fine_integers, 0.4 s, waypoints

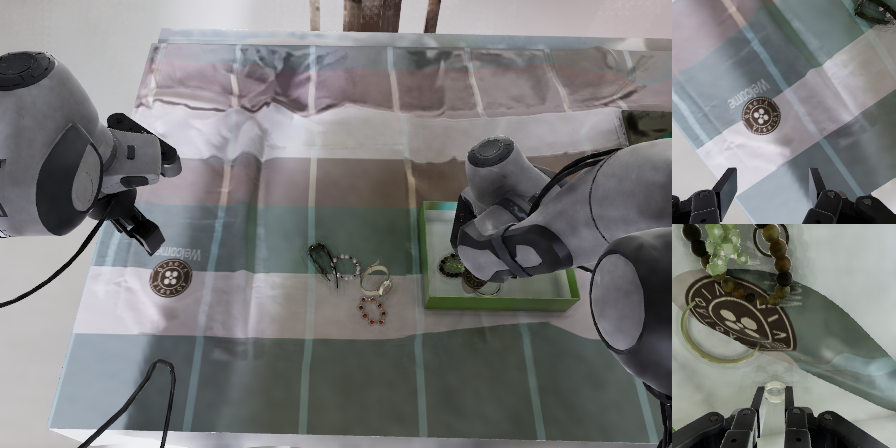R 495 -356 30, -11 -38 -92, 97 -26 -1, 19. L 426 308 256, 0 0 -100, -58 -82 0, 63. Camera 69 -7 964, 48 1 -88, 3 -100 0
49457,-35566,2964,22630,17466,-4800,1893,42641,30822,25570,29929,-9550,-34,6283

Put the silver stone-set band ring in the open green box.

49974,-35541,2269,22772,17560,-4459,3331,42634,30812,25570,29928,-9543,-34,6213
